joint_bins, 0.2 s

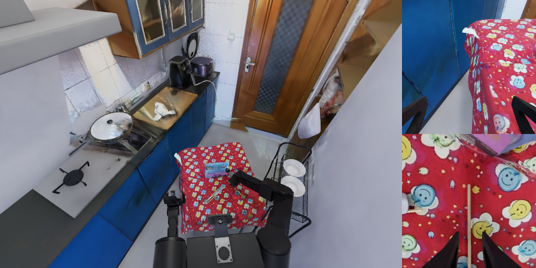R joints -59 34 86 -71 -71 -6 58, 515 -200 32, 17 10 -98, 56 -83 1, 27. L joints -5 -6 1 104 6 1 -33, 438 241 97, 92 2 -39, 2 -100 0, 99. Camera -116 79 1253, 70 -4 -71, -7 -100 -1

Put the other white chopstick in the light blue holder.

127 126 128 131 127 131 130 69 128 128 128 128 128 128 128 253
